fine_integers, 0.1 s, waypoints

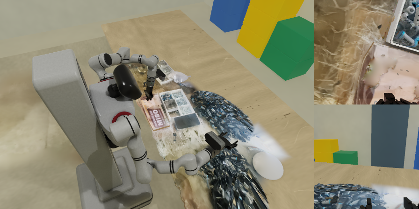R 522 -332 175, 93 25 -25, 26 -97 1, 63. L 249 228 40, -17 -4 -98, 19 -98 1, 1. Camera -59 -686 1105, 25 60 -76, 92 -39 0
52178,-33165,17546,-23502,-3147,-18155,6280,24921,22772,4018,30888,2884,-2734,86

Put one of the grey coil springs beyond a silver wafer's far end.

52178,-33165,17546,-23502,-3147,-18155,6280,24013,24285,3307,31188,-406,-3513,0
